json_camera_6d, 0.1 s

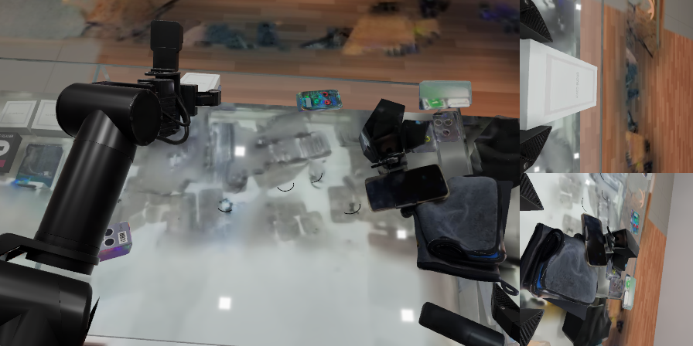R 384 151 636, -13 -41 90, 98 -18 6, 103. L -146 -165 901, 5 -24 97, 100 7 -3, 92. Camera 804, 0 -50 -87
{"right": {"position": [0.384, 0.151, 0.636], "rotation": [-0.134, -0.893, -0.429, 0.982, -0.177, 0.062], "gripper": 0.103}, "left": {"position": [-0.146, -0.165, 0.901], "rotation": [0.057, -0.968, -0.244, 0.997, 0.067, -0.032], "gripper": 0.092}}

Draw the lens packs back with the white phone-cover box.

{"right": {"position": [0.384, 0.151, 0.636], "rotation": [-0.134, -0.893, -0.429, 0.982, -0.177, 0.062], "gripper": 0.103}, "left": {"position": [-0.151, -0.139, 0.882], "rotation": [0.060, -0.983, -0.176, 0.997, 0.067, -0.034], "gripper": 0.051}}
